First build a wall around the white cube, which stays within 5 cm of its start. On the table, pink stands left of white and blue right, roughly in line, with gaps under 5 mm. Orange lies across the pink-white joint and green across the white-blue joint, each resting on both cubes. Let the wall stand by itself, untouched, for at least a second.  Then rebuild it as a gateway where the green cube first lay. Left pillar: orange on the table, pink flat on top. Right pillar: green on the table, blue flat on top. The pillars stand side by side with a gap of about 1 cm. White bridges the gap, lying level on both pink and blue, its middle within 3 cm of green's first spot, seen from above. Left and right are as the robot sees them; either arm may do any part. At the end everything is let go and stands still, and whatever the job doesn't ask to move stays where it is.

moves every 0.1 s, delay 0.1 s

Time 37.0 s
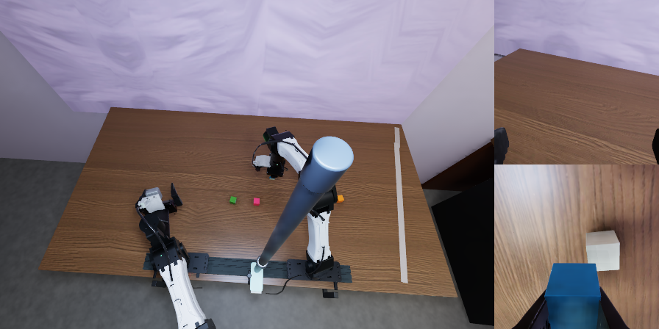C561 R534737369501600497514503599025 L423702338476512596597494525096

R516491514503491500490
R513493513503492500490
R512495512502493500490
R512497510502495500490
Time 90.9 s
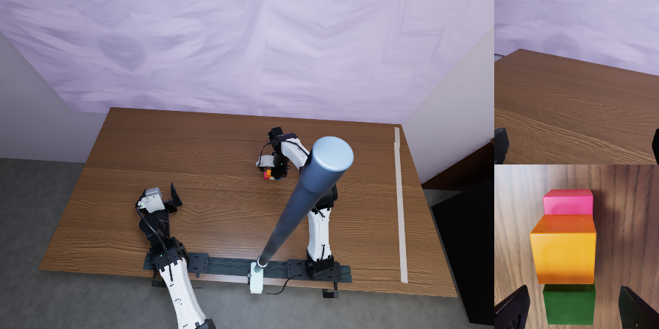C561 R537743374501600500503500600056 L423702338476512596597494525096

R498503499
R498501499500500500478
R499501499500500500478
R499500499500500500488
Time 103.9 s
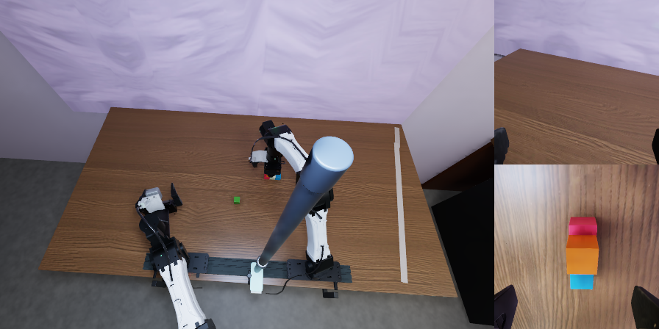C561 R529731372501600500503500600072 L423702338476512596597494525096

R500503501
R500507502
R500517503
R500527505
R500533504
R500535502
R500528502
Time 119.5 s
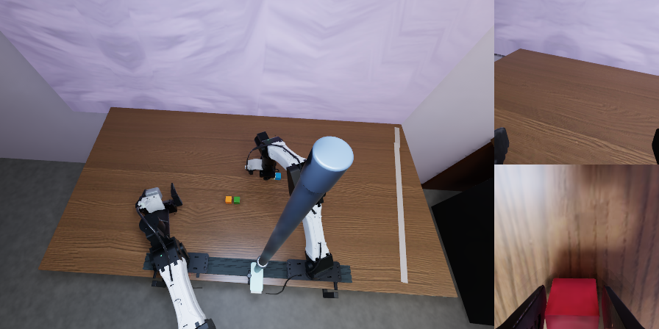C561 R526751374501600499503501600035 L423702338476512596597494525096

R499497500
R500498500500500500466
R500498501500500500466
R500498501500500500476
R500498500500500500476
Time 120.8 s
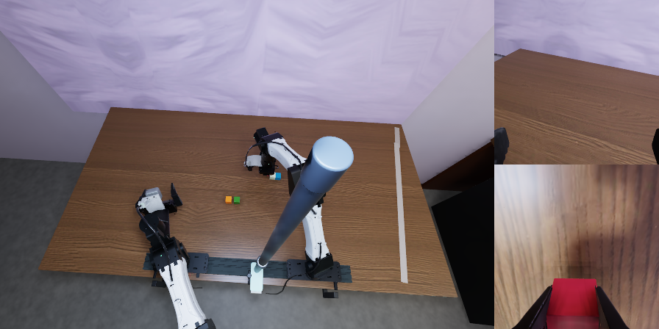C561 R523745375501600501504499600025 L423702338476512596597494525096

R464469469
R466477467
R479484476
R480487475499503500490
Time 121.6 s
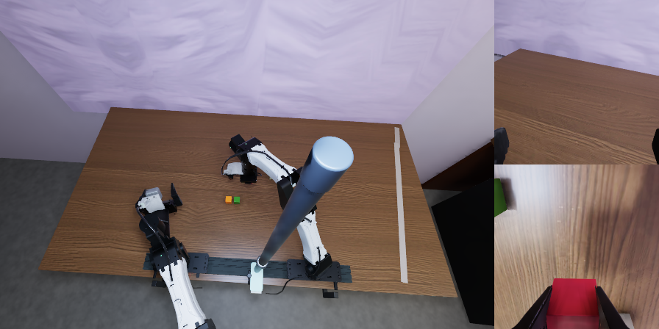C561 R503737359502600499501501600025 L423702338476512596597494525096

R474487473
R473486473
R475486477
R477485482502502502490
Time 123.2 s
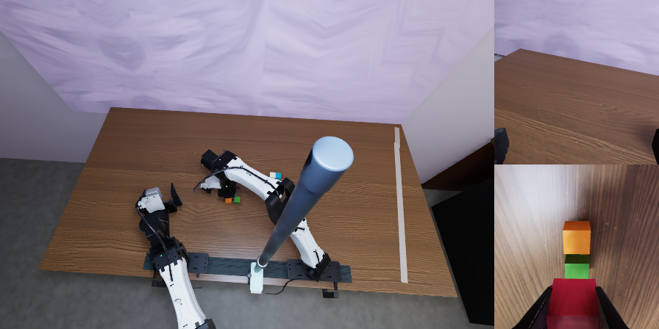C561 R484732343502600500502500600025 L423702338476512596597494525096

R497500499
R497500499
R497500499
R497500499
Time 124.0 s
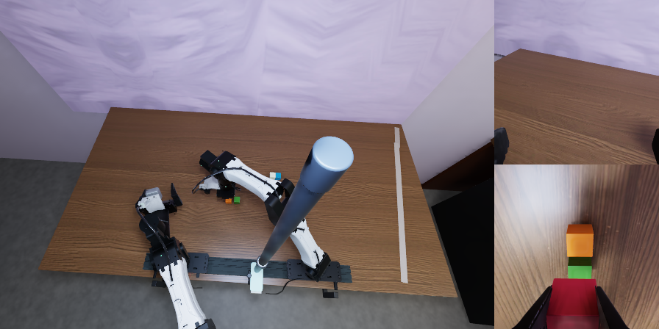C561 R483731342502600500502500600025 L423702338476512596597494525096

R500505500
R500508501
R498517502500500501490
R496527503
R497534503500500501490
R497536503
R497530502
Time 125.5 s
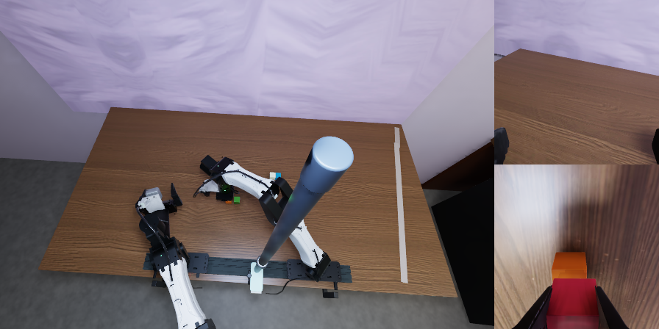C561 R481742344500600502502498600025 L423702338476512596597494525096

R502509498
R501506499499500499490
R500504500
R500503500
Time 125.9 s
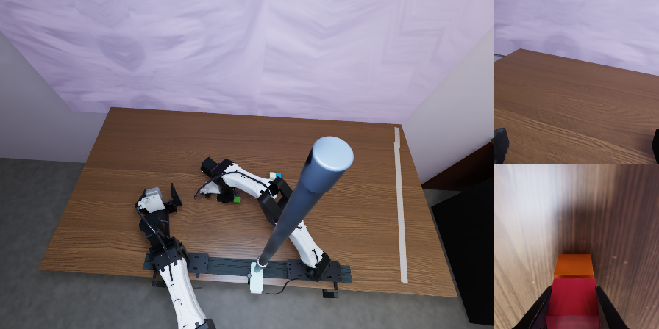C561 R482744343501600501502499600025 L423702338476512596597494525096

R500502500
hold
hold
R500500500499500500516
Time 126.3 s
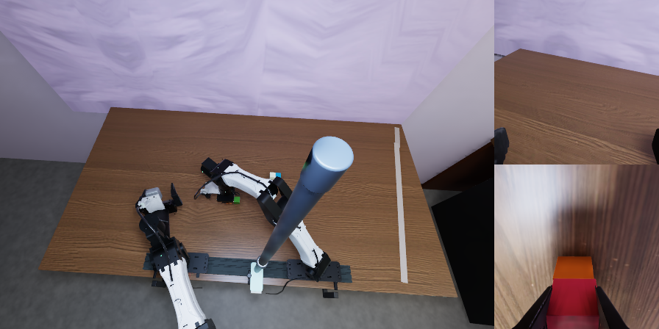C561 R482745343501600501502499600025 L423702338476512596597494525096

R500500500499500500516
R500500500499500500514
hold
hold
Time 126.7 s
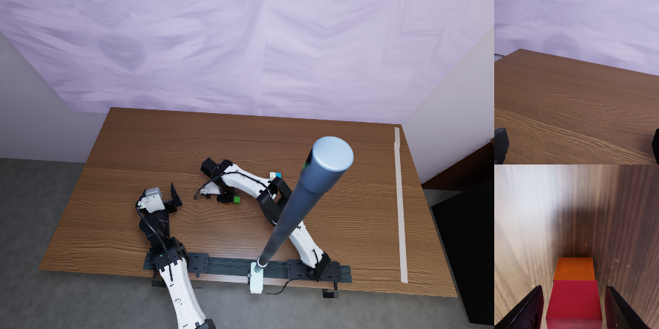C561 R482745343501600500502500600039 L423702338476512596597494525096

hold
R498495502501500501517
R495492504502500502517
R493480506503500503509
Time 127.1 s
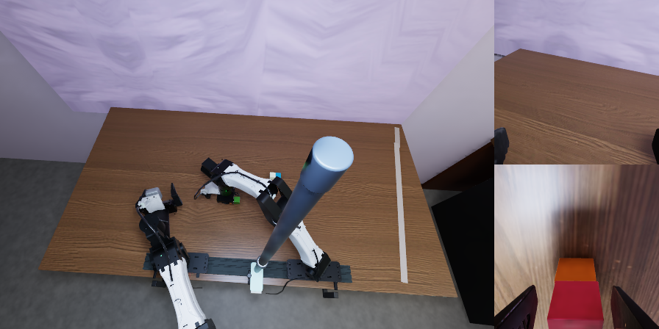C561 R482745343501600500502500600051 L423702338476512596597494525096

R492469507503501503500
R499461509503501503500
R508458509
R525467511
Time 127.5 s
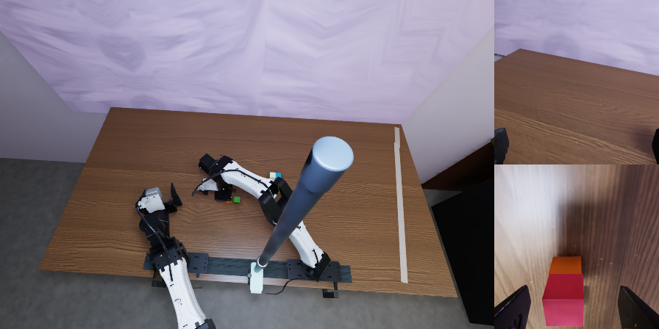C561 R480740345499600502502498600055 L423702338476512596597494525096

R536469516501500500500
R532472516
R534478514501498500518
R536486512501497500518
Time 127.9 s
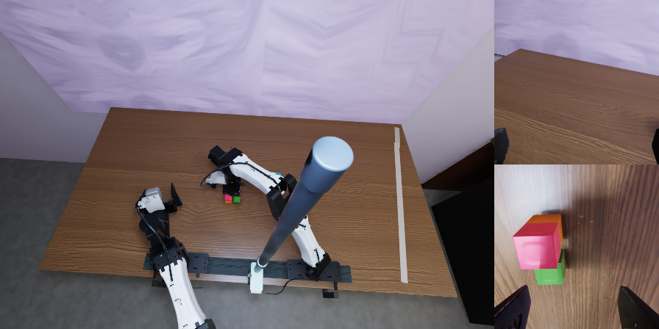C561 R489735350500600501505499600059 L423702338476512596597494525096

R541490512500497499510
R530488510501497500500
R529486516503497502500
R531487517503497502500
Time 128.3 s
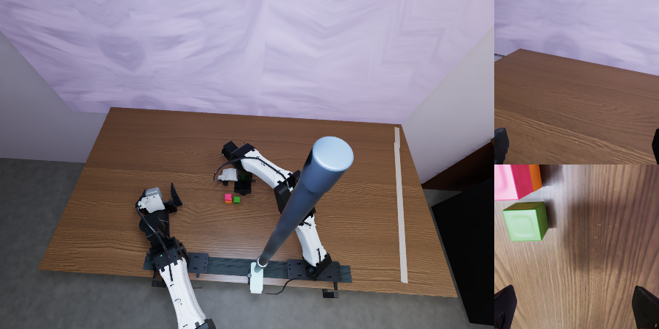C561 R501736353503600497506503600072 L423702338476512596597494525096

R537489518503497501500
R527488515504497502500
R529490518504497502500
R530490519505496502500
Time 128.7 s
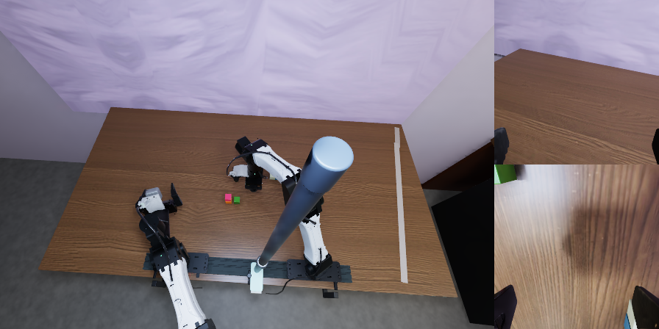C561 R512737358503600495506504600072 L423702338476512596597494525096

R534491522505496502500
R527490518505497502500
R529489520505497502500
R530490520505496502500
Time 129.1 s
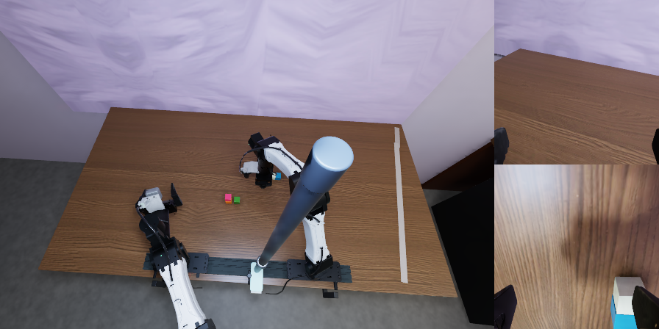C561 R522739363503600495507504600072 L423702338476512596597494525096

R531491520504496501500
R526492516504497501500
R523492514504497501500
R518493513504497501500
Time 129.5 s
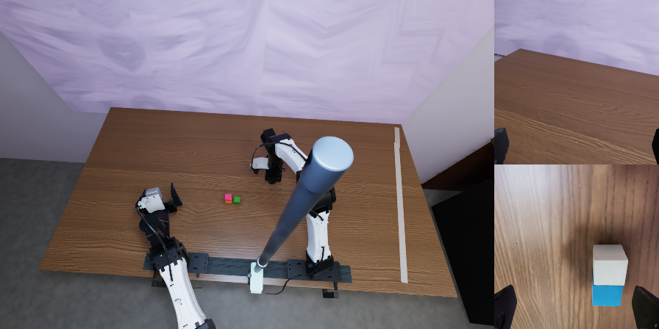C561 R532739368501600496506503600072 L423702338476512596597494525096

R515494511503496500500
R512494510503497500500
R510495509503497500500
R510495510503498500500
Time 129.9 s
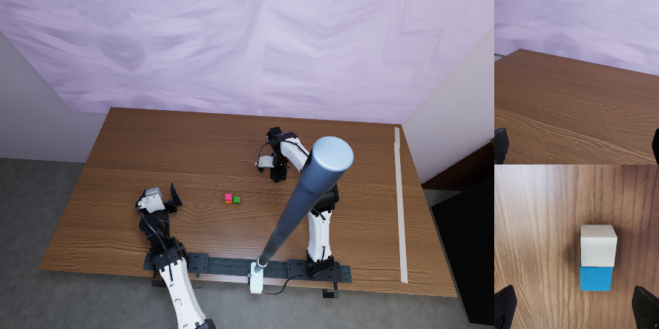C561 R536739370501600497505503600072 L423702338476512596597494525096

R507495509503498500500
R506495509503498500500
R506496509503498500500
R508497509
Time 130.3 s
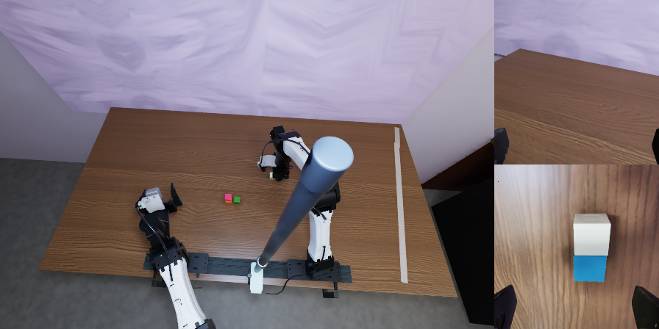C561 R538738371501600498504502600072 L423702338476512596597494525096

R508497509
R505498508
R502498506
R501498505
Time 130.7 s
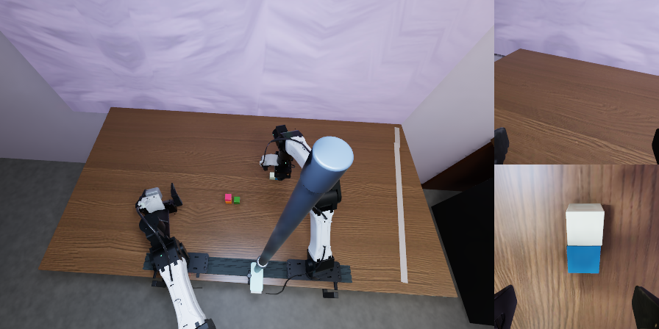C561 R540738372501600498504502600072 L423702338476512596597494525096

R501497505
R501497505
R501497504
R501498503
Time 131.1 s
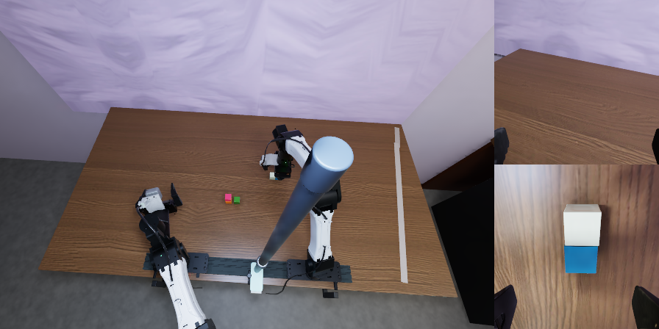C561 R540738372500600499503501600072 L423702338476512596597494525096

R501499502
R502499501
hold
hold
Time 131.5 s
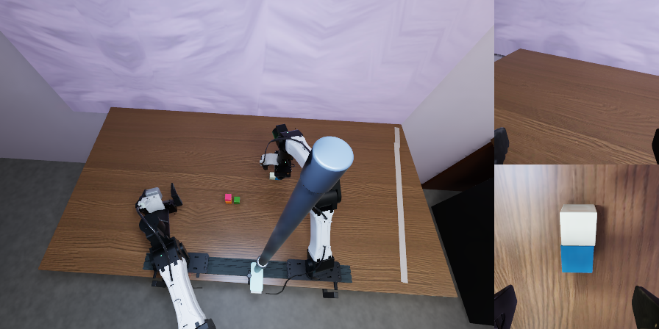C561 R540738373500600500503500600072 L423702338476512596597494525096

hold
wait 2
R500503500
R500507500
R500517500
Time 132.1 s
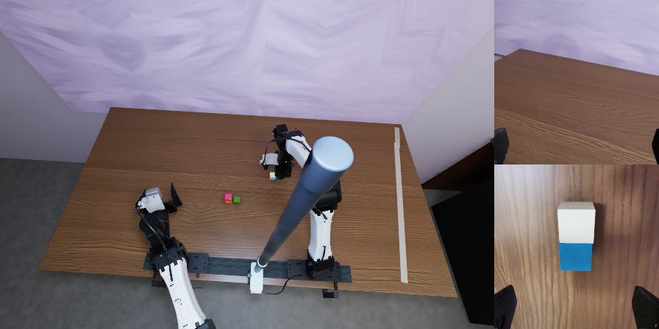C561 R541738373501600500503500600072 L423702338476512596597494525096

R501528499499501500500
R502535497
R502538496
R501530497
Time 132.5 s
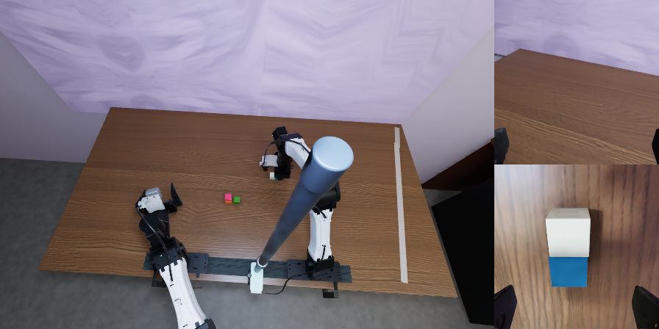C561 R541744374501600501503499600072 L423702338476512596597494525096

R501522498
R500514498
R501510497
R501509495498501500483
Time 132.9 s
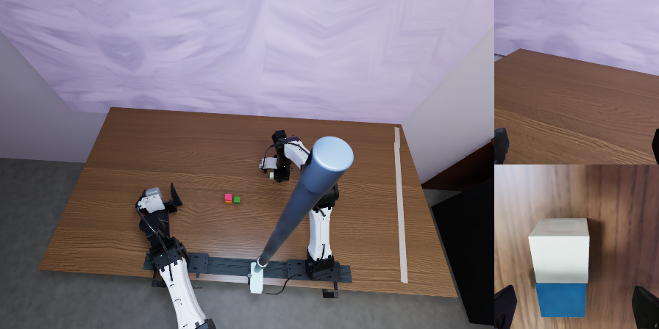C561 R541749375500600502503498600072 L423702338476512596597494525096

R502509493497501499483
R502509492497501499490
R502509492497501499500
R501507493
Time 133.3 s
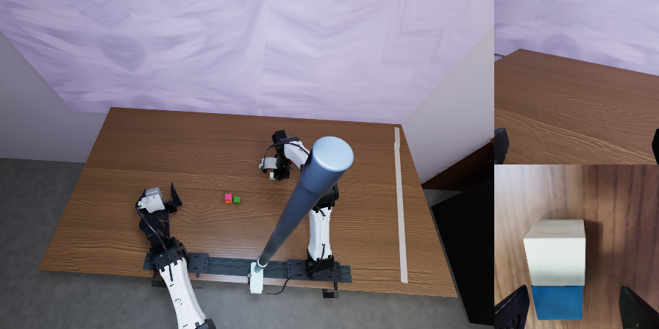C561 R541749375501600502503498600056 L423702338476512596597494525096

R501504496
R500501499499500500478
R500500499500500500478
R500500499500500500488
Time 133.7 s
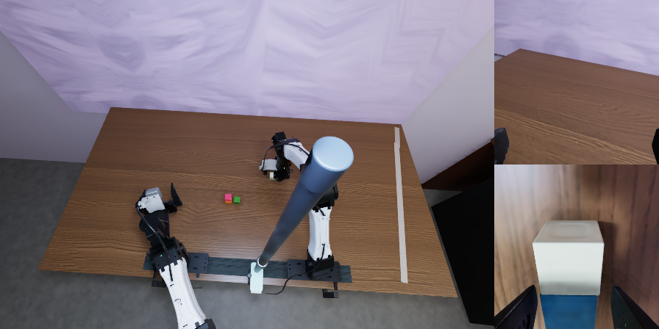C561 R541751373501600500503500600041 L423702338476512596597494525096

hold
hold
hold
R499498501500500500465
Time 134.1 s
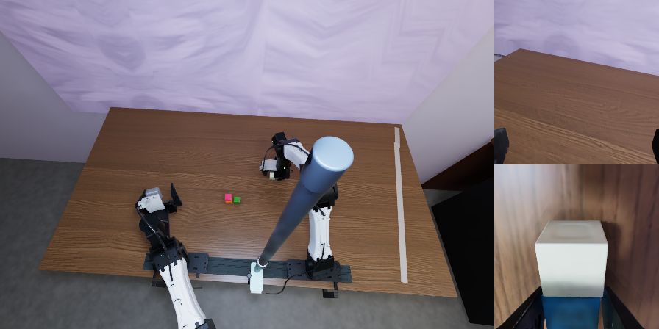C561 R541751373501600500503500600035 L423702338476512596597494525096

R499498501500500500465
R500498501500500500476
R500498501500500500477
R500499501500500500477
R499495503501500501490
R499492506502500501490
R500481507503500501490
R501470509504500501490
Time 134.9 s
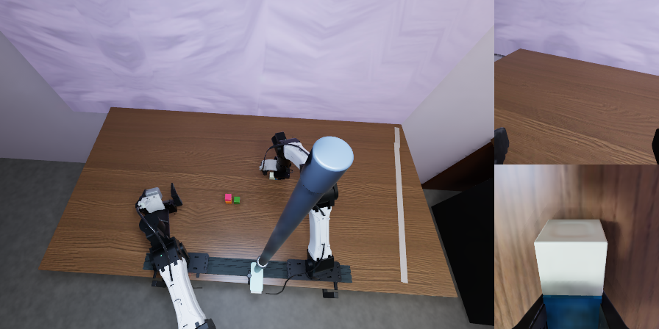C561 R541751373501600500503500600025 L423702338476512596597494525096

R501460506503500501490
R501451502503500501490
R491451493503499501490
R482454484
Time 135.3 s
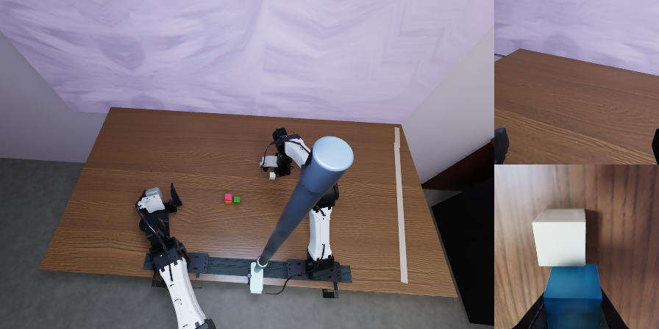C561 R541744375501600500504500600025 L423702338476512596597494525096

R473465476501500501490
R465474470
R465482468499500500490
R467486467
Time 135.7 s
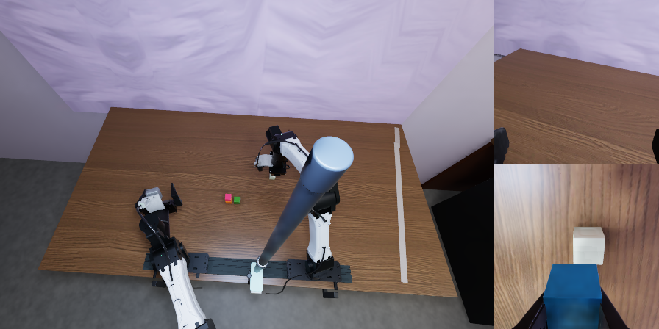C561 R533736369501600501502499600025 L423702338476512596597494525096

R467486469499501500490
R466485469
R465484469
R465484470
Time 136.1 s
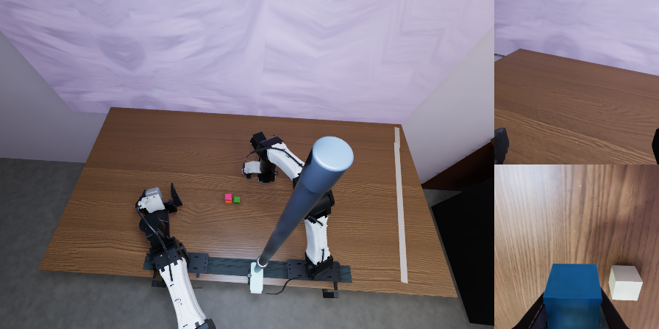C561 R521735361502600499501501600025 L423702338476512596597494525096

R465484471
R464485472
R466485473
R469484477502502502490
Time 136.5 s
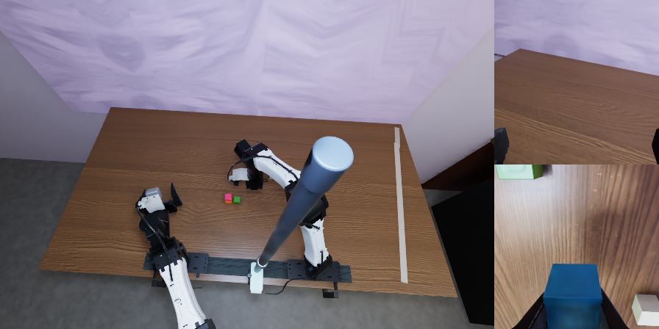C561 R509734352503600498500502600025 L423702338476512596597494525096

R476484485502502502490
R479484490502502503490
R482487492502502503490
R484491491
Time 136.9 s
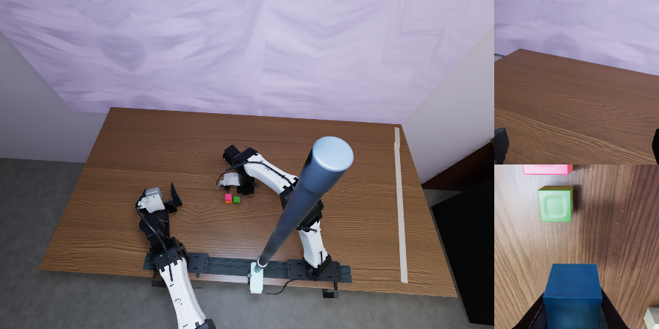C561 R502733347503600499501501600025 L423702338476512596597494525096

R485492490
R486493492
R487493494
R488495495
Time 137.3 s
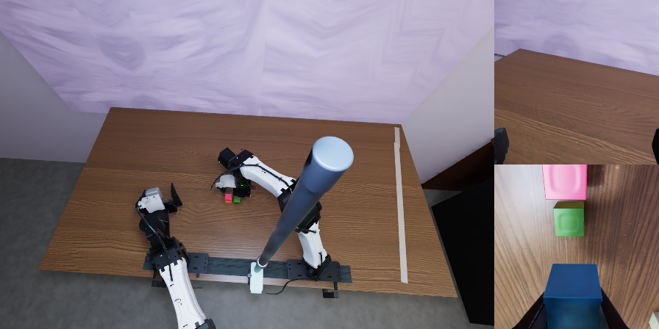C561 R498732344503600499502501600025 L423702338476512596597494525096

R488497495
R488498494
R490498496
R492499498
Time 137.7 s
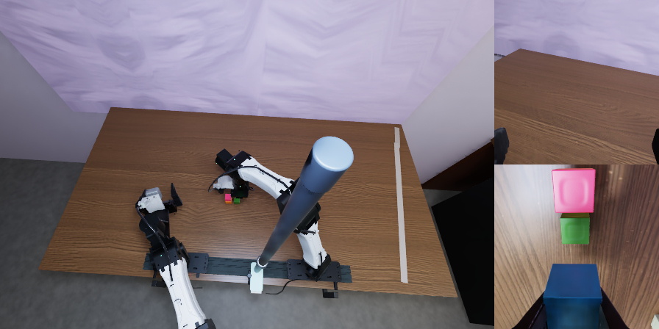C561 R496732343503600500502500600025 L423702338476512596597494525096

R494499499
R494499500
R494498500
R494498500
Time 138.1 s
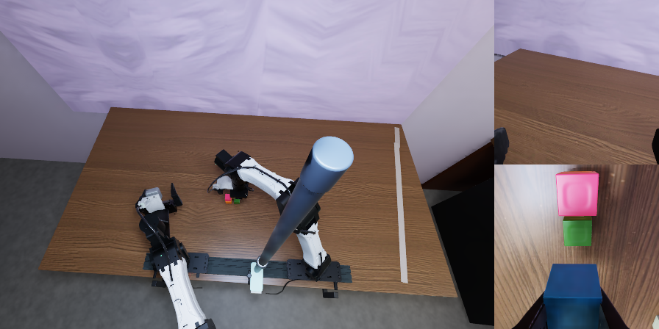C561 R496732343503600500503500600025 L423702338476512596597494525096

R495499499
R497499499
R498500499
hold
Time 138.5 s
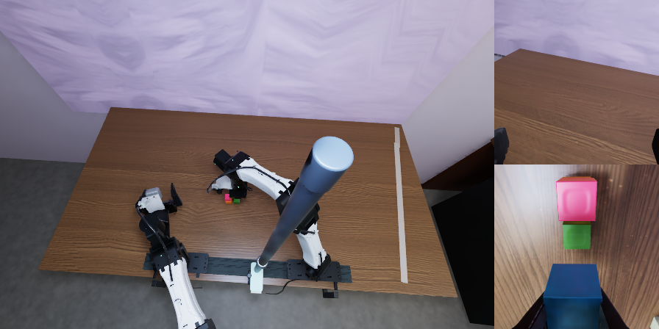C561 R495731343502600500502500600025 L423702338476512596597494525096

hold
R498503500
R497506501
R495515502501500501490
R493522503
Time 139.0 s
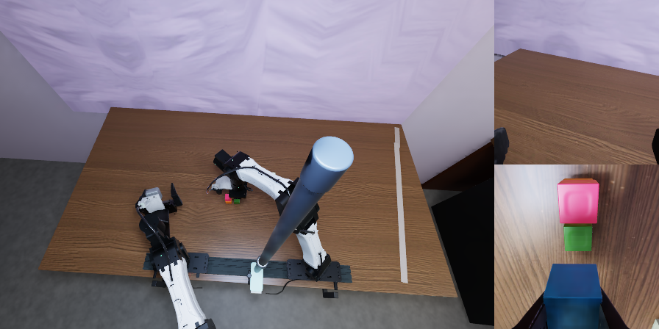C561 R494732343502600500502500600025 L423702338476512596597494525096

R495527502
R498530500
R501526499
R500519500
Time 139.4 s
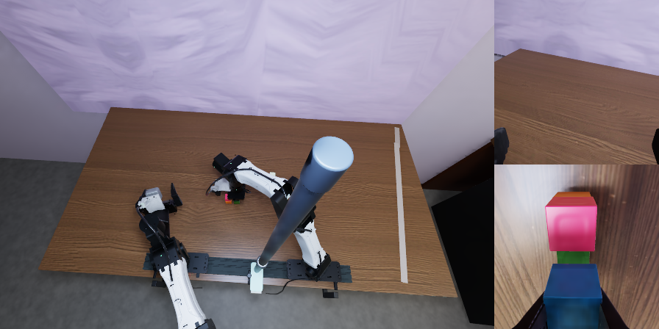C561 R493739343501600500502500600025 L423702338476512596597494525096

R500512500
R501507500
R502506498
R503506497
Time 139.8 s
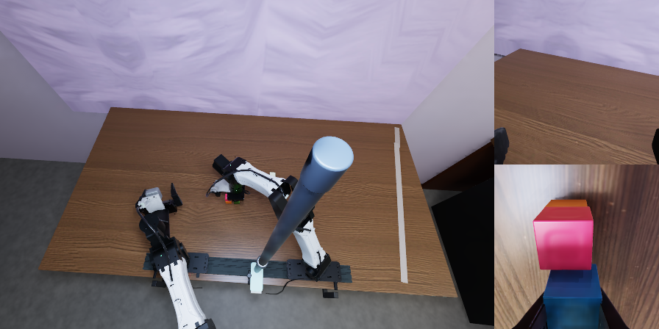C561 R492741344500600501502499600025 L423702338476512596597494525096

R504506497
R504506496
R504506496
R502505498
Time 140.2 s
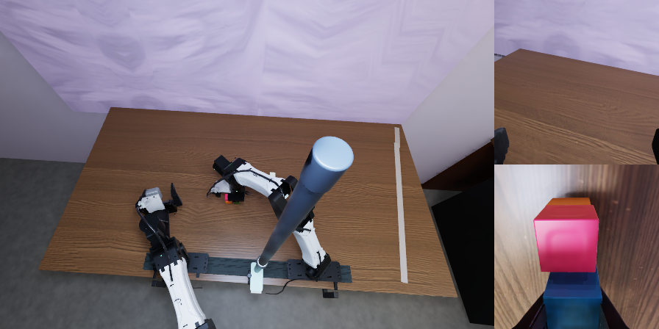C561 R493743343501600501502499600025 L423702338476512596597494525096

R501504499
R501503500
R501503500
R501503500500500499490
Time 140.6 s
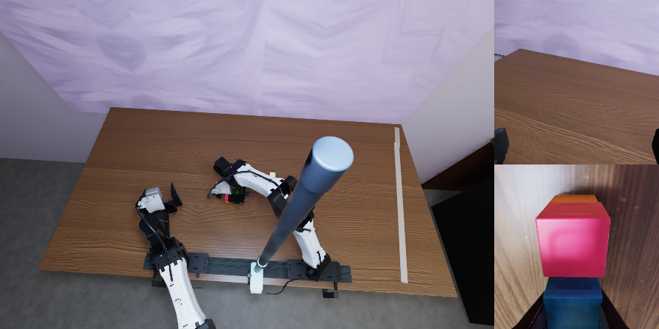C561 R493744343501600500502500600025 L423702338476512596597494525096

hold
hold
R500500500500500499516
R500500501500500500516
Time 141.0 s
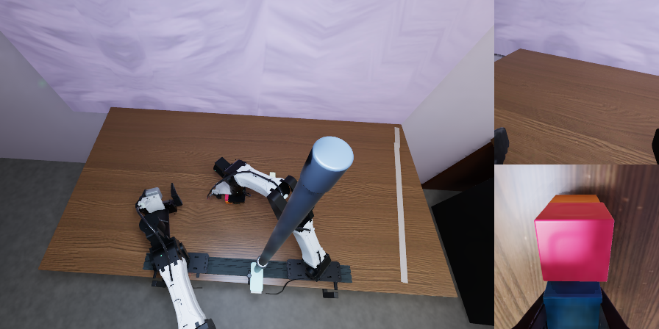C561 R493745343501600500502500600025 L423702338476512596597494525096

R500500501500500500514
hold
hold
hold
R498496503501500501516
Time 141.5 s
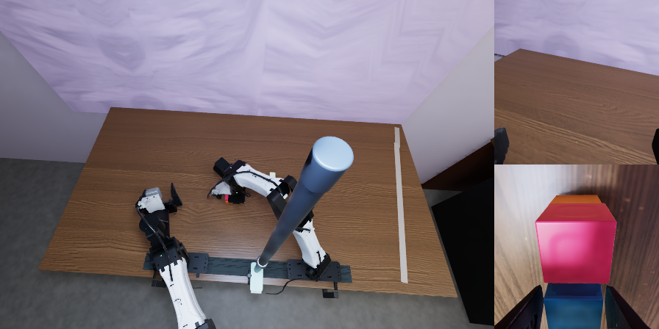C561 R493745343501600500502500600039 L423702338476512596597494525096

R496492505502500502516
R495481505502500502509
R494470506502500502500
R500462508
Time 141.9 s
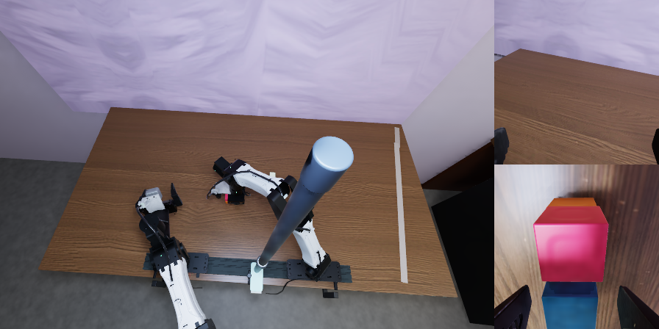C561 R492743343501600501502499600054 L423702338476512596597494525096

R507459508
R523468513
R533474519
R541480525501500500518
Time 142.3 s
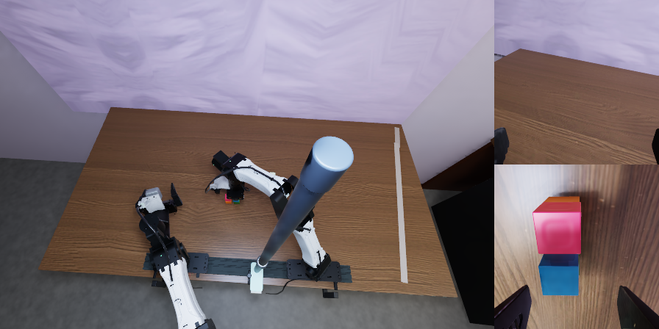C561 R493737346501600500503500600054 L423702338476512596597494525096

R542484527501499500518
R540488524501498500510
R539492522500497500500
R539494522500497500500
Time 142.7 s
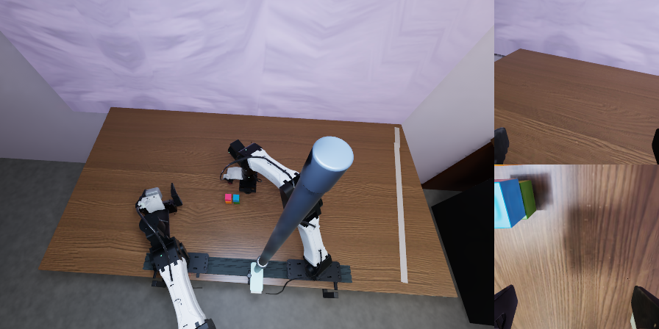C561 R506736355501600500506500600072 L423702338476512596597494525096

R540495523500496500500
R529495515500496500500
R527497516500496500500
R527499518500496500500
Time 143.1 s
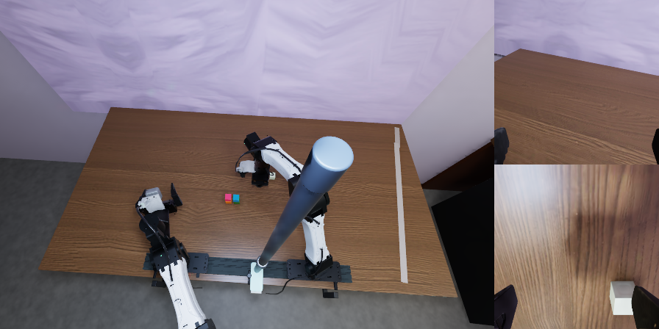C561 R518736363501600499507500600072 L423702338476512596597494525096

R527501520500497500500
R524501518
R521502516
R517501513
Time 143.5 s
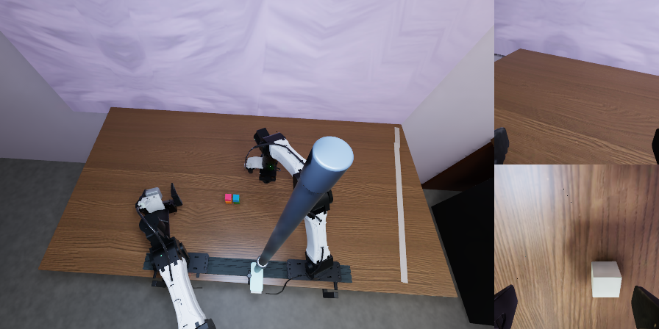C561 R526737368501600499506501600072 L423702338476512596597494525096

R514499512501497500500
R512499509
R511499508
R511499509
